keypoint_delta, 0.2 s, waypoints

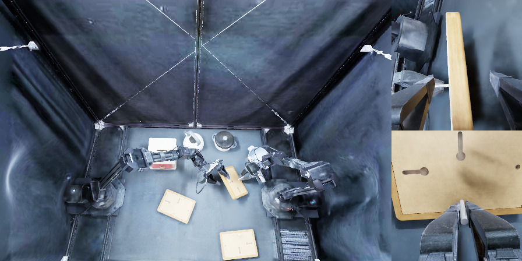R 276 1189 313, -70 65 -29, -40 -3 92, 5. L 172 1155 290, 74 40 -54, -60 76 -26, 64. Camera 1235, 2 89 45, 100 -2 0

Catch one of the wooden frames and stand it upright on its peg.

R506506500500501503504502494 L509506499497503499502496500
